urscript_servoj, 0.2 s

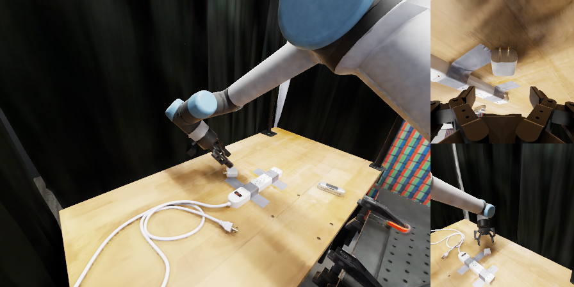R joints -179 -35 69 -93 -123 -42, 651 15 79, -42 -56 -72, 80 -61 0, 75. Camera 214 467 465, 68 -58 -45, -64 -77 3
servoj([-3.1167, -0.6057, 1.2099, -1.6283, -2.1488, -0.7277])
rq_move(30)

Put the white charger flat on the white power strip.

servoj([-3.1231, -0.5820, 1.2223, -1.6694, -2.1451, -0.7312])
